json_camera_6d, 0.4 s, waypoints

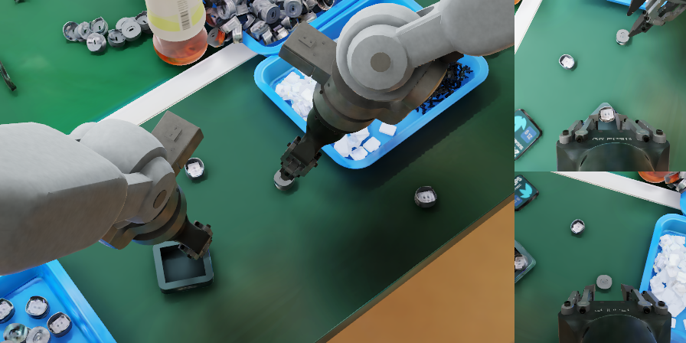R 47 -10 1074, -26 35 90, 55 -71 44, 41. L -79 88 1022, 17 28 94, 84 47 -29, 28. Camera 954, 0 -53 -85
{"right": {"position": [0.047, -0.010, 1.074], "rotation": [-0.793, -0.609, 0.010, 0.550, -0.710, 0.439], "gripper": 0.041}, "left": {"position": [-0.079, 0.088, 1.022], "rotation": [0.522, -0.838, 0.160, 0.836, 0.466, -0.289], "gripper": 0.028}}

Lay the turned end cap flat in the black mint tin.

{"right": {"position": [0.047, -0.010, 1.074], "rotation": [-0.794, -0.608, 0.010, 0.550, -0.710, 0.439], "gripper": 0.042}, "left": {"position": [-0.081, 0.091, 1.030], "rotation": [0.523, -0.837, 0.161, 0.837, 0.467, -0.286], "gripper": 0.021}}
